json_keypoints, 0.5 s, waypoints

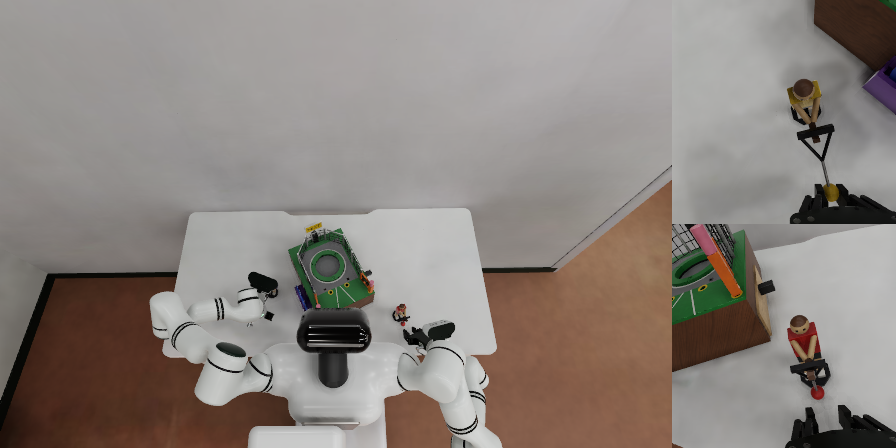R 192 -258 48, 54 38 -75, 30 -92 -25, 29. L 254 265 73, 17 8 -98, -36 -92 -14, 17. Camera -129 -25 1441, 48 2 -88, -1 -100 -2
{"right": {"points": [127.7, -303.5, 138.3, 184.5, -235.2, 54.1, 199.3, -280.2, 41.8]}, "left": {"points": [233.9, 255.2, 191.0, 247.9, 247.8, 70.7, 261.0, 281.7, 75.7]}}

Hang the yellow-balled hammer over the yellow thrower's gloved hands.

{"right": {"points": [127.9, -303.6, 138.3, 184.6, -235.1, 54.1, 199.6, -280.4, 41.7]}, "left": {"points": [218.2, 259.2, 163.3, 258.4, 255.5, 49.8, 265.4, 275.4, 53.7]}}
